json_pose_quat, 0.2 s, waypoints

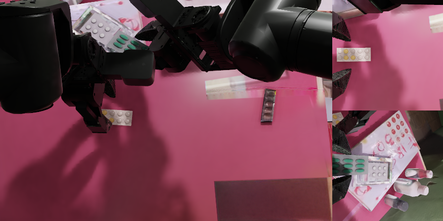R 535 69 102, 32 57 -75, 87 -50 -1, 40. L 426 113 49, -2 -17 -99, -100 4 1, 53. Camera 156 -7 856, 32 1 -95, 3 -100 0
{"right": {"position": [0.535, 0.069, 0.102], "rotation": [0.180, -0.811, -0.468, -0.301], "gripper": 0.040}, "left": {"position": [0.426, 0.113, 0.049], "rotation": [0.065, 0.689, -0.719, 0.057], "gripper": 0.053}}

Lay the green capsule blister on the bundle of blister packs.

{"right": {"position": [0.566, 0.108, 0.111], "rotation": [0.178, -0.814, -0.462, -0.303], "gripper": 0.033}, "left": {"position": [0.426, 0.113, 0.050], "rotation": [0.061, 0.684, -0.725, 0.055], "gripper": 0.052}}
